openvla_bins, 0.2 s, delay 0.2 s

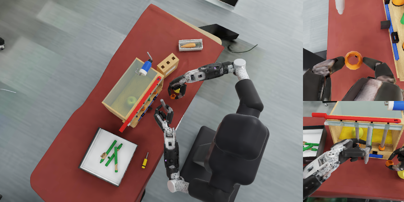R 128 -28 1352, -25 78 57, -79 -50 34, 30, tips 19 12 141, 21 67 146, 4 36 87, -12 31 84, -31 30 83. L 69 23 1243, 12 -96 27, -96 -4 27, 14, tips 14 24 139, 12 62 144, 15 37 84, 30 31 80, 47 27 75. Camera 1409, 0 -23 -97

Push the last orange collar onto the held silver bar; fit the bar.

115 162 123 120 127 109 0 128 128 128 128 128 128 128 128 128 128 128 128 128 128 128 129 128 128 128 128 128 0 128 128 128 128 128 128 128 128 128 128 128 128 128 128 128
